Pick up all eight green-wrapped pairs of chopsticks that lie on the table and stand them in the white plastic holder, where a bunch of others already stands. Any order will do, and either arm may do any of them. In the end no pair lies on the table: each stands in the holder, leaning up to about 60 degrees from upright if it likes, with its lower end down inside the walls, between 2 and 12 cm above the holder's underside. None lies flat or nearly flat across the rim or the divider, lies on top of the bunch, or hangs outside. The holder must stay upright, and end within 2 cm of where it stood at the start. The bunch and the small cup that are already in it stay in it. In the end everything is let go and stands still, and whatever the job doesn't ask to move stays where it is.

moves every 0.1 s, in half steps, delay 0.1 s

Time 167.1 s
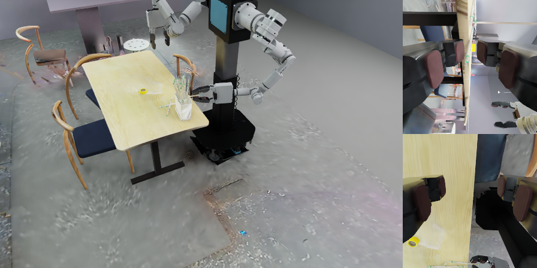C542 R419752787501600500589499547101e457706759 L486793675401503490497400501030e641724678

hold
L500500500500500500506
hold
hold
L500500500500500500508
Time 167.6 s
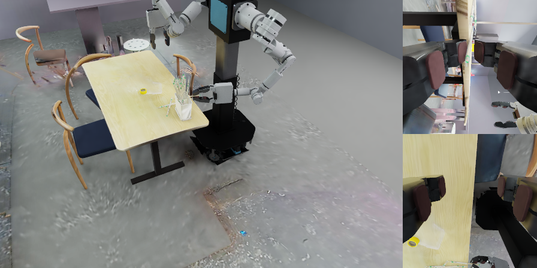C542 R419752787501600500589499547101e457706759 L486793675401503490497400501024e641724678

hold
hold
L500500500500500500508
hold
hold
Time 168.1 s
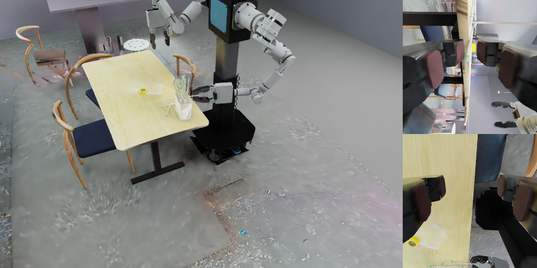C542 R419752787501600500589499547101e457706759 L486792675401503490497400501028e641724678

L500500500500500500509
L500500500500500500505
hold
L501500498500500500508
hold
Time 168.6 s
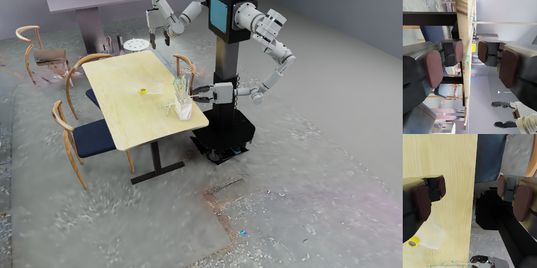C542 R419752787501600500589499547101e457706759 L486793675401503490497400501037e641724678

hold
L500500500500500500507
hold
hold
L500500500500500500505
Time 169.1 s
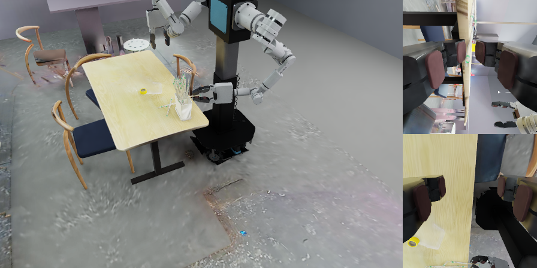C542 R419752787501600500589499547101e457706759 L486793675401503490497400501033e641724678

hold
hold
L500500500500500500505
hold
hold
